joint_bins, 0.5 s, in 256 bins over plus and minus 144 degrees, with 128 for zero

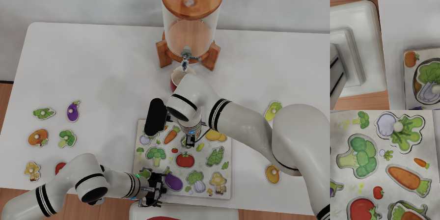R joints 82 122 -147 -34 75 70 -21, 313 -27 24, -2 -9 -100, 98 -19 0, 23. L joints -18 -99 145 102 -48 -60 -138, 149 68 16, -6 -39 -92, 98 -17 1, 0. Camera 156 18 836, 28 5 -96, 0 -100 -5

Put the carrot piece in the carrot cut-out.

128 129 128 130 128 128 127 0 128 128 128 128 128 128 128 0
